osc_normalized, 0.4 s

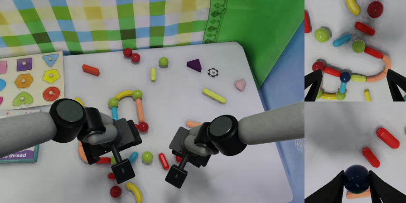R 248 -85 81, 1 -1 -100, 59 81 0, 34. L 270 114 139, -2 -1 -100, -31 95 -1, 89. Camera 43 40 830, 46 -5 -89, -11 -99 0

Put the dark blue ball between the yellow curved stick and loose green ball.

[-0.099, 0.353, -0.001, -0.005, 0.006, 0.025, 0.38, 0.005, 0.279, 0.197, 0.010, -0.003, -0.351, -1.00]
